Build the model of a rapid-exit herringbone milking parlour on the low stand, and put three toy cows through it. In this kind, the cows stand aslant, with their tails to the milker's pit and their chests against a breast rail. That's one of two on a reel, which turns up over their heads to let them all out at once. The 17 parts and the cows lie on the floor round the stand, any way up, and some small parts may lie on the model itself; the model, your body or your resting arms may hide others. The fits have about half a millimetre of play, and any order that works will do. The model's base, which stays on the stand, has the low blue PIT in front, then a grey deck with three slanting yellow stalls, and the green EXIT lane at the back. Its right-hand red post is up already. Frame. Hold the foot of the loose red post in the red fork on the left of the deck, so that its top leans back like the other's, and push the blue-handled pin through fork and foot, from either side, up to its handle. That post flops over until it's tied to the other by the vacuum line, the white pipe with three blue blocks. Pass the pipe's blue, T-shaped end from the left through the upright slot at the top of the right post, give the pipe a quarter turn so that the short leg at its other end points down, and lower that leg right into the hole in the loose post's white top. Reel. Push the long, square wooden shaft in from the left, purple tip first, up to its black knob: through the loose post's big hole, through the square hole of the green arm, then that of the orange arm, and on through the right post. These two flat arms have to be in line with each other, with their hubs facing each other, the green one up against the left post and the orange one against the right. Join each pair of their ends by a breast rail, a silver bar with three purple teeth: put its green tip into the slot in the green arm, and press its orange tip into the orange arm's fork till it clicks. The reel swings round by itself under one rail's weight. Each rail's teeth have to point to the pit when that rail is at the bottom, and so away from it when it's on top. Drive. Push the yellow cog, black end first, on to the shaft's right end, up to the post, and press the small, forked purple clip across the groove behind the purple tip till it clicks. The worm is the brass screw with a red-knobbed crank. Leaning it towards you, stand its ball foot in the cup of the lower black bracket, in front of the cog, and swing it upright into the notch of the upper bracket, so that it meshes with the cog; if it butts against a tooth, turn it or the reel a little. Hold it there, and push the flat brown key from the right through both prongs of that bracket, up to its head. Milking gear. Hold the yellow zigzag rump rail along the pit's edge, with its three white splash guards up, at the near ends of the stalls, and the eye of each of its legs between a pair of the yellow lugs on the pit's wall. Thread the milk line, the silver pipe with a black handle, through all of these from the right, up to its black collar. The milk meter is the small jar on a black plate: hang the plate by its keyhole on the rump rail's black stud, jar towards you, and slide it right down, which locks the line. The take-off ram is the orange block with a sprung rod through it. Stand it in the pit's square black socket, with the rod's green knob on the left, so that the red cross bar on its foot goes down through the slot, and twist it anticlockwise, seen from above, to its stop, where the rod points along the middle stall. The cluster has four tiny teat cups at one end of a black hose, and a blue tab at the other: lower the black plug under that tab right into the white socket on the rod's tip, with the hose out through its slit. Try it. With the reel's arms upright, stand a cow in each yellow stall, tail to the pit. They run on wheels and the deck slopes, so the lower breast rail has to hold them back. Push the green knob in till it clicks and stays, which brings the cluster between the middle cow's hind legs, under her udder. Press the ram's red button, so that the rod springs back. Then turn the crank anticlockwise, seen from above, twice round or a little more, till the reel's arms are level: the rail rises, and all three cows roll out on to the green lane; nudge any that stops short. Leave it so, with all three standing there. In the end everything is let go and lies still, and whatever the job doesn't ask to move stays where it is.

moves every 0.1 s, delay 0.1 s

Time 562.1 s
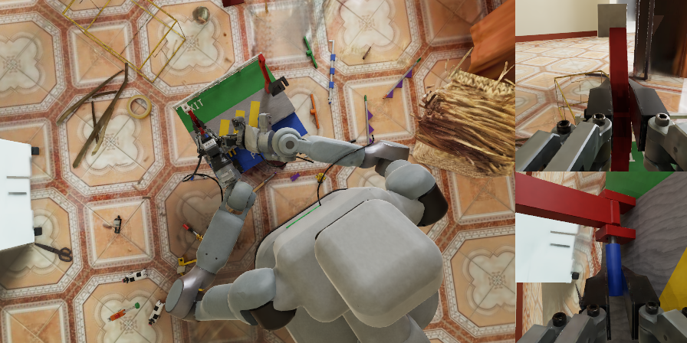C587 R452795295411544510545585527011e607777274 L444770312449498586586501551012e446758165

hold
hold
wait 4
R500500501500500499514
R500500500500500499508
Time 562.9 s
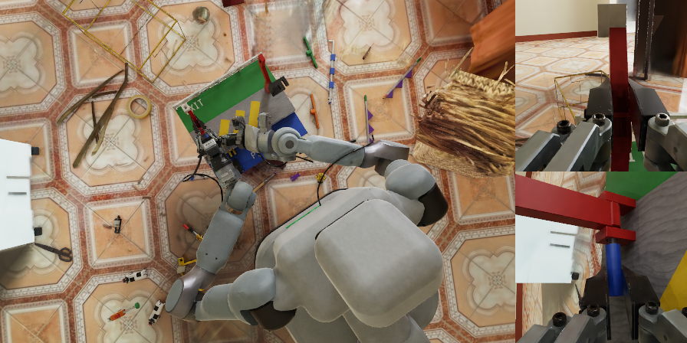C587 R452795296411544510545585527013e607777274 L444770312449498586586501551012e446758165

R499499498
R499500496
R499500497
R499500496
R499500496
R499500496
R500500497
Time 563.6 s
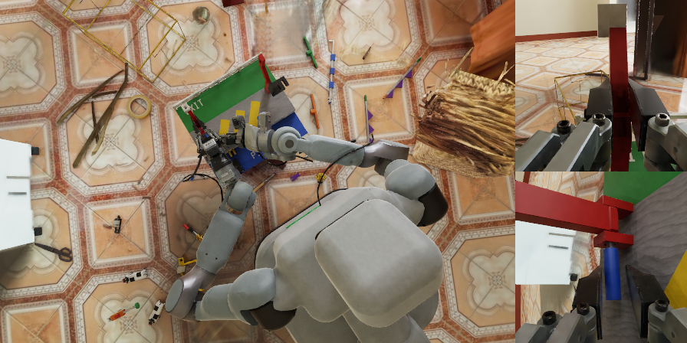C587 R452795296411544510545585527019e607777274 L444770312449498586586501551012e446758165

R500500498
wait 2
R502500495
R504500492
R505500492
